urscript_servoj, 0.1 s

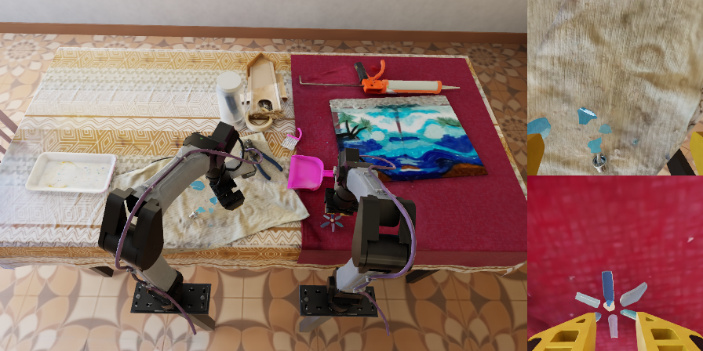R joints -4 91 51 -48 0 2, 258 -247 42, 3 0 -100, -11 -99 0, 22. L joints -24 93 72 -61 5 34, 285 87 123, 9 -14 -99, -85 -52 0, 93. Camera -148 -16 955, 50 0 -87, 1 -100 1
servoj([-0.0653, 1.5873, 0.8948, -0.8450, -0.0036, 0.0401]) # right
rq_move(195) # right
servoj([-0.4166, 1.6264, 1.2600, -1.0628, 0.0908, 0.5972]) # left
rq_move(1) # left

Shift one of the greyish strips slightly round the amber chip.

servoj([-0.0556, 1.6056, 0.8913, -0.8150, -0.0029, 0.0054]) # right
rq_move(192) # right
